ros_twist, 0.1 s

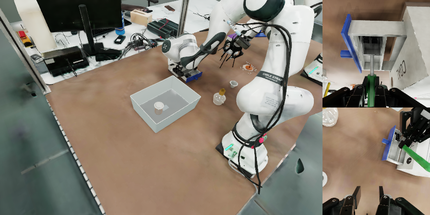R 420 155 175, 26 30 -92, 91 23 33, 37. L 532 309 91, -3 -75 -66, 100 -3 -1, 16. Camera -57 1133 788, 48 -45 -76, -62 -78 7

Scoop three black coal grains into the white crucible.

right_twist: {linear: {x: 0.000, y: 0.000, z: 0.000}, angular: {x: 0.00, y: 0.00, z: 0.00}}
right_gripper: {position: 0.037}
left_twist: {linear: {x: 0.003, y: -0.004, z: 0.001}, angular: {x: 0.00, y: 0.02, z: 0.02}}
left_gripper: {position: 0.000}
